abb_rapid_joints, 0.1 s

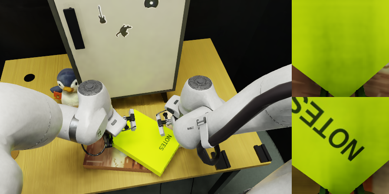R joints 22 -13 8 -166 9 153 -69, 299 -152 89, -2 3 -100, 100 4 -2, 32. L joints -36 -8 8 -160 -2 154 64, 333 133 96, 0 -4 -100, -100 -4 0, 33. Camera -99 61 954, 58 -10 -81, -16 -99 0
T_ROB_R: MoveAbsJ [21.8,-12.7,8.2,-166.2,9.5,153.2,-68.9], vmax, fine, tool0;
T_ROB_R: g_MoveTo 32.2;
T_ROB_L: MoveAbsJ [-35.7,-7.6,7.8,-160.1,-2.3,153.9,63.5], vmax, fine, tool0;
T_ROB_L: g_MoveTo 33.0;

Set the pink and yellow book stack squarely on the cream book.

T_ROB_R: MoveAbsJ [21.0,-12.9,4.5,-165.2,8.9,152.8,-78.1], vmax, fine, tool0;
T_ROB_R: g_MoveTo 31.7;
T_ROB_L: MoveAbsJ [-37.9,-6.7,4.0,-158.5,-3.8,153.8,53.9], vmax, fine, tool0;
T_ROB_L: g_MoveTo 33.3;
